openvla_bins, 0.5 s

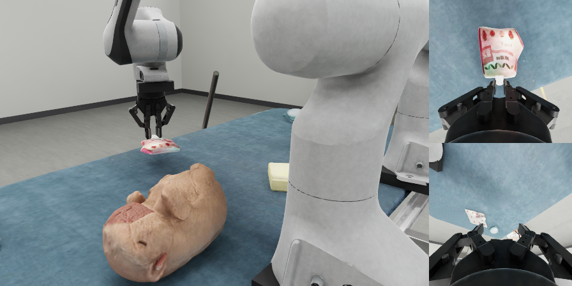R 229 -235 966, 5 70 72, -99 -3 10, 85. L -174 -27 975, 0 95 31, -93 12 -35, 17. Camera 346, 0 -95 -31

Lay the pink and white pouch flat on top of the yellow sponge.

128 128 128 128 128 128 255 178 126 101 128 96 118 0
